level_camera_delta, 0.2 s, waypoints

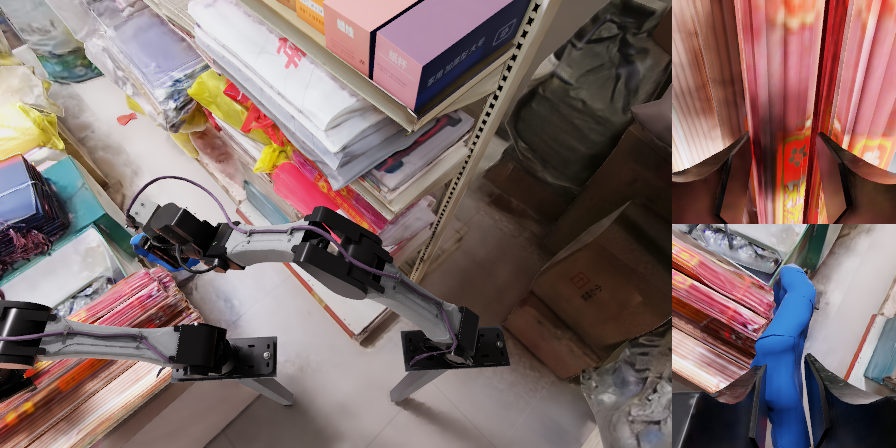R -394 796 369, -84 46 29, 33 0 94, 27. L -754 997 119, -29 93 -24, -66 -1 75, 51. Camera 795, -2 88 47, 100 2 0

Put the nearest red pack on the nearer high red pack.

R500500500500500500473 L509451498500500497501
